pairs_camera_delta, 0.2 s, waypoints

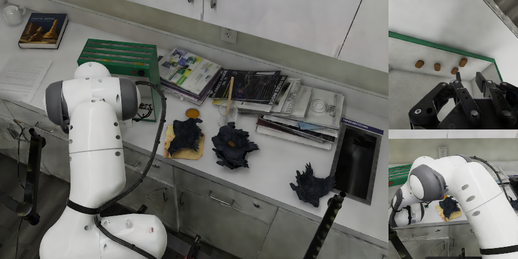R -340 -94 1498, -12 2 99, -98 15 -12, 35. Camera 1227, 0 -60 -80

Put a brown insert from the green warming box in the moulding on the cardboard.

position x=+0 y=+0 z=+0 rotation rx=-0.1 ry=+0.0 rz=-0.2 grip=+1
